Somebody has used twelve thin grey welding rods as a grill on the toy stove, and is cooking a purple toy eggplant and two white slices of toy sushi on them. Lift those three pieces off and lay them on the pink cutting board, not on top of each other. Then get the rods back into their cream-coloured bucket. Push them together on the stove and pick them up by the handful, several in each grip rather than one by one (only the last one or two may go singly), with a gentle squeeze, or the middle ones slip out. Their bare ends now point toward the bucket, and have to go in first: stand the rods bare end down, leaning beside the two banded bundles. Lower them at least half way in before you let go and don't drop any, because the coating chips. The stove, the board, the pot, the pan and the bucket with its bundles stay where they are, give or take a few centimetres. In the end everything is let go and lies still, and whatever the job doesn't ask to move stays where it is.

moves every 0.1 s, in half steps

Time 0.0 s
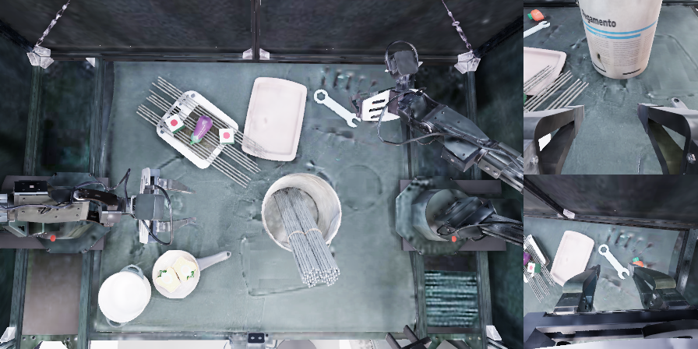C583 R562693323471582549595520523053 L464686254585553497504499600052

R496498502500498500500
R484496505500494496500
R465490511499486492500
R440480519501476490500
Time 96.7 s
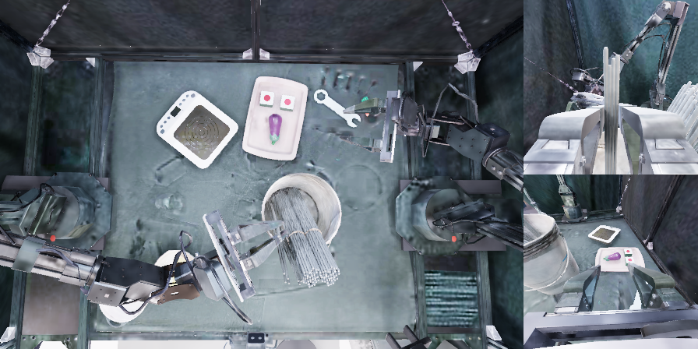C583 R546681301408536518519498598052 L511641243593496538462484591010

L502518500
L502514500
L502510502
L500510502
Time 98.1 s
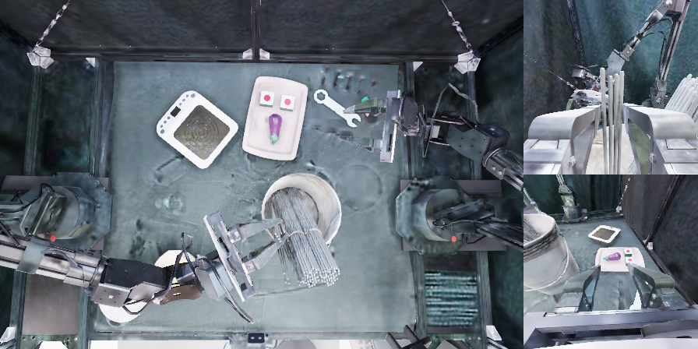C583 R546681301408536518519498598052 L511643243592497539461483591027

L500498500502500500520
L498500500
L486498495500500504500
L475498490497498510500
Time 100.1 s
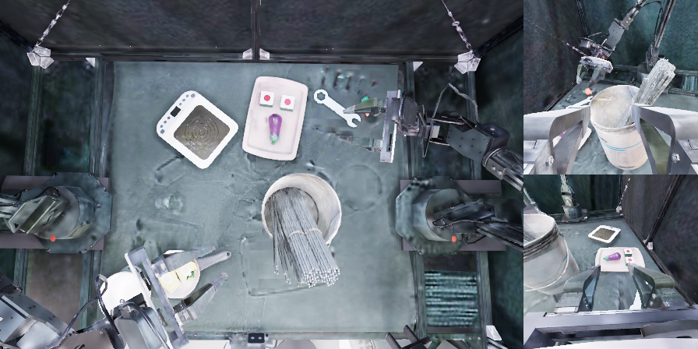C583 R546681301408536518519498598052 L484631230587527541462483591039

hold
hold
hold
hold
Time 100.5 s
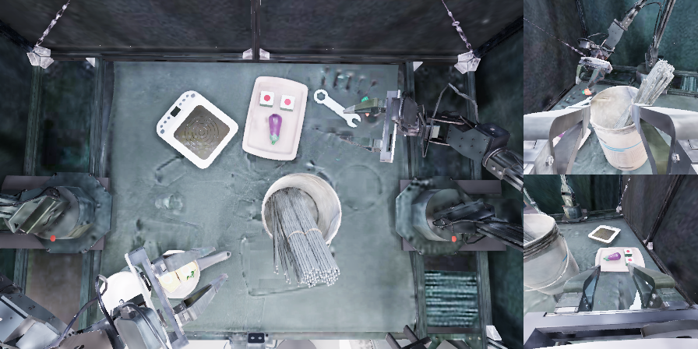C583 R546681301408536518519498598052 L485630230587527541462484591039

hold
hold
hold
hold
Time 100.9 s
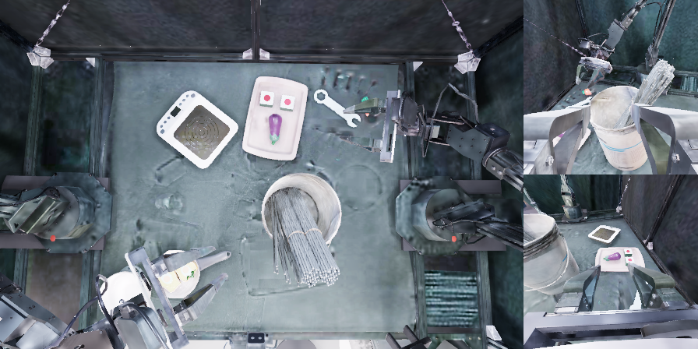C583 R546681301408536518519498598052 L485630230587527541462484591039

hold
hold
hold
hold
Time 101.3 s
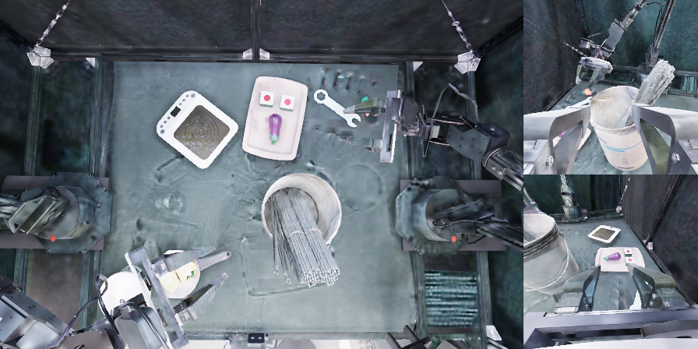C583 R546681301408536518519498598052 L485630230587527541462484591039

done
